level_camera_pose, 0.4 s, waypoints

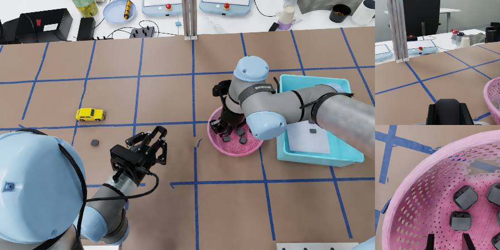R 98 733 308, -11 99 -10, 95 13 28, 30. L -112 617 264, 44 24 86, 89 -1 -45, 25. Camera 806, -4 91 42, 100 5 0
R525683327489599490595513528030 L472654316544524586589499455025

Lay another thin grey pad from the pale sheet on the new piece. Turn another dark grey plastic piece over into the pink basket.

R517675327461583461578553535035 L482655314547507588588499453000
